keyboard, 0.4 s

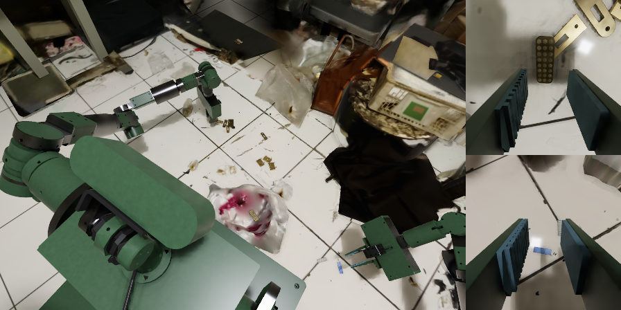R 367 836 145, -55 82 -14, -25 0 97, 28. L -101 938 786, 0 100 0, 48 0 -88, 34. Camera 974, 0 85 53, 100 0 0

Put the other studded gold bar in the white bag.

L> f14 w1 x1
